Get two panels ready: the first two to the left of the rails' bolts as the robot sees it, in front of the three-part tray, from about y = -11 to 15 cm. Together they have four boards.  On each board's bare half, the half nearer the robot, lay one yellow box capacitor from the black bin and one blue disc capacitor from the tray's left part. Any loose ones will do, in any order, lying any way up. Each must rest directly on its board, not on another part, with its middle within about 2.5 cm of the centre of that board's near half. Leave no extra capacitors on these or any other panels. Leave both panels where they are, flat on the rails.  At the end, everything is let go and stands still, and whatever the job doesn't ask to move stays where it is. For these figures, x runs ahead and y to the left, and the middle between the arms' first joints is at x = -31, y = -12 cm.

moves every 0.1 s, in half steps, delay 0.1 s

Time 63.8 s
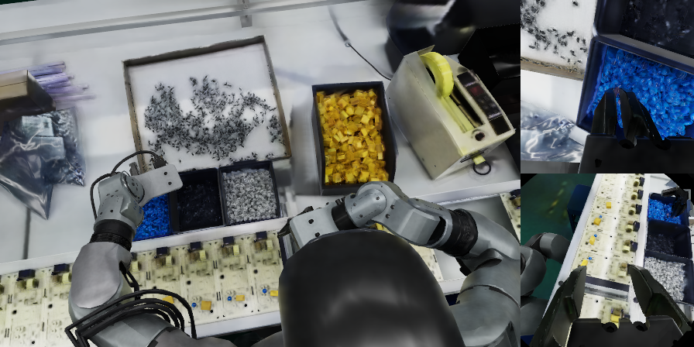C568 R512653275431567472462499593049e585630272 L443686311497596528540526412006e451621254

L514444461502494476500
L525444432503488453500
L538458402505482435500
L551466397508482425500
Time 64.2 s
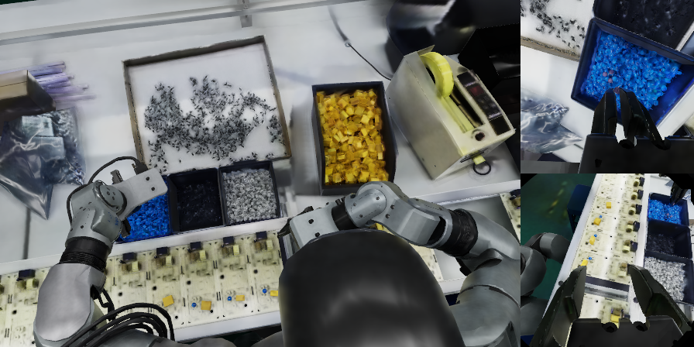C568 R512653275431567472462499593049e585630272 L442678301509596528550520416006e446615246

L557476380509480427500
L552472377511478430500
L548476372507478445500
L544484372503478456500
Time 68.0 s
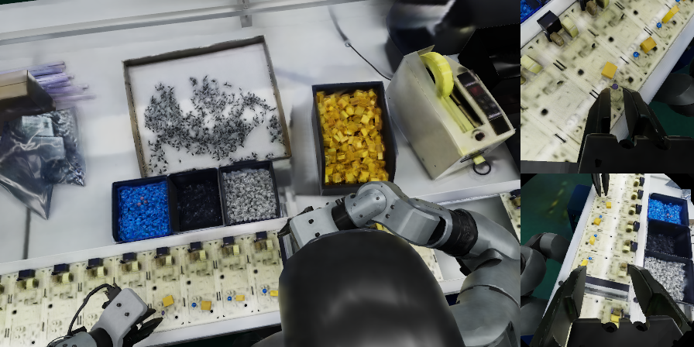C568 R512653275431567472462499593049e585630272 L457676251552578536571484431015e446598227

L463428524502500499518
L454426538500504497518
L449434552502502499527
L450442553504496499519
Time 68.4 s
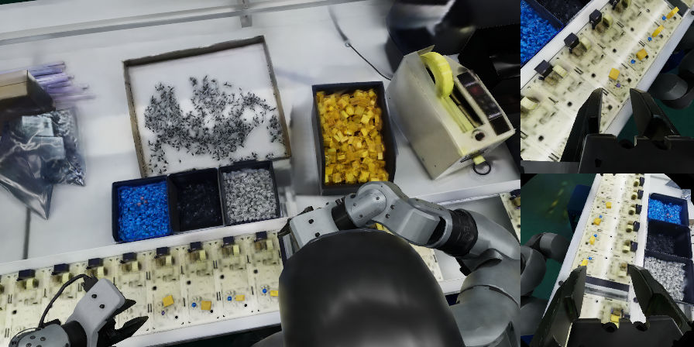C568 R512653275431567472462499593049e585630272 L452665254554578533569482430035e448592228

L458454548506492501510
L463460541506492501500
L475474530506494501500
L485484521506496501500
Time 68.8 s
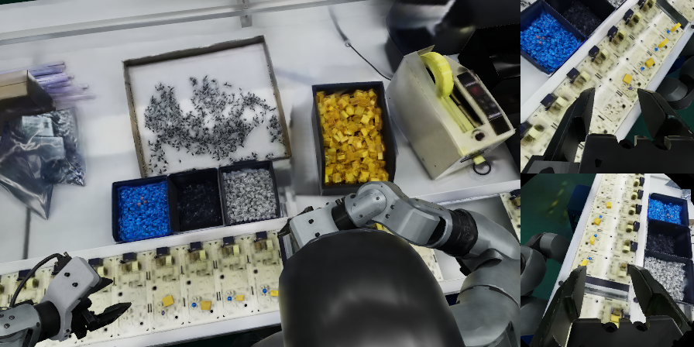C568 R512653275431567472462499593049e585630272 L445659260553577535571482432049e449591228

L495490514
L497492512
L497492512
L497492512
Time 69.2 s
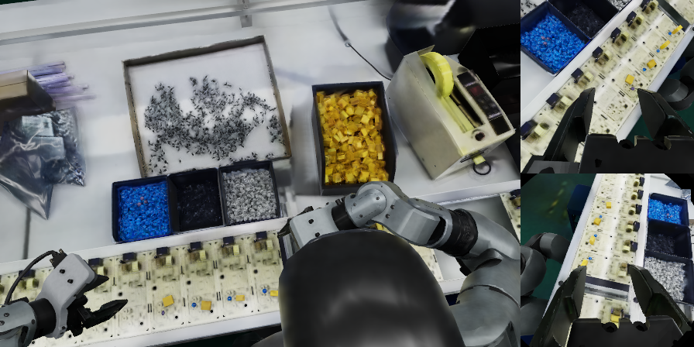C568 R512653275431567472462499593049e585630272 L444658261553577535571482432049e449591228

L496494508
L498496504
L498498504
hold
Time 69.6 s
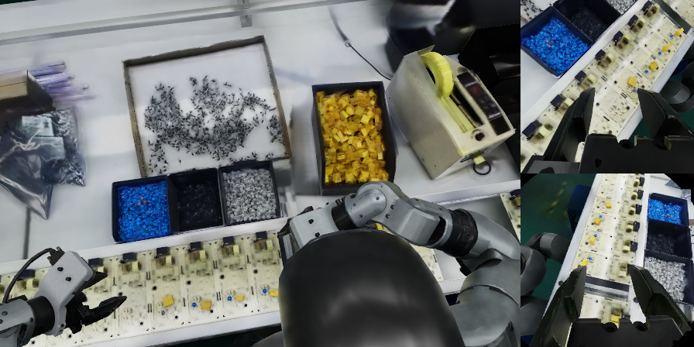C568 R512653275431567472462499593049e585630272 L444657262552577537572484432049e449591228

hold
hold
hold
hold
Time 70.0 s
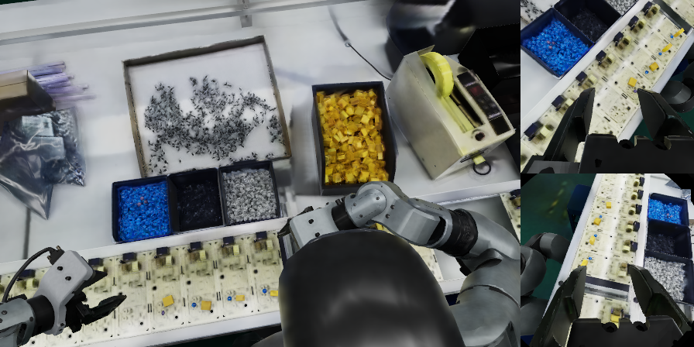C568 R512653275431567472462499593049e585630272 L444657262552577537572484432049e449591228

hold
hold
hold
hold
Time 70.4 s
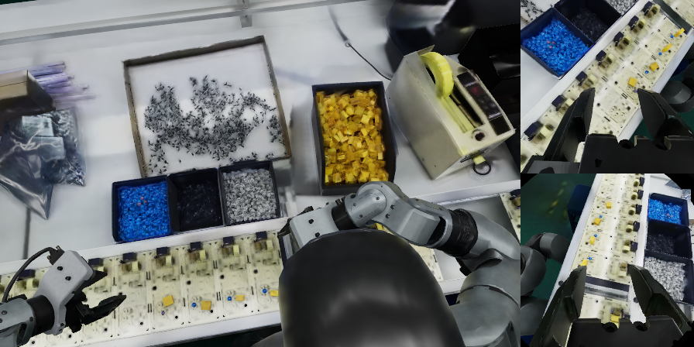C568 R512653275431567472462499593049e585630272 L444657262552577537572484432049e449591228

hold
hold
hold
hold
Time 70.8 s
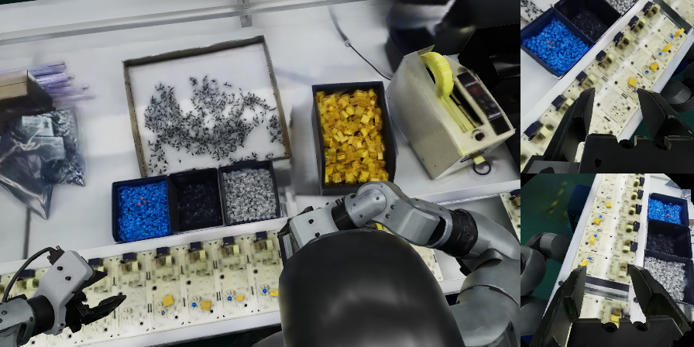C568 R512653275431567472462499593049e585630272 L444657262552577537572484432049e449591228

hold
hold
hold
hold
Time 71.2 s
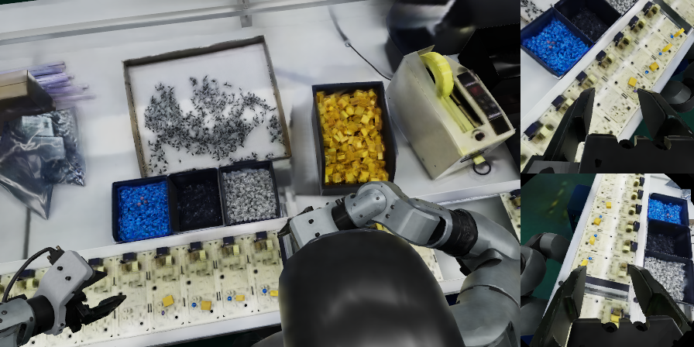C568 R512653275431567472462499593049e585630272 L444657262552577537572484432049e449591228

done
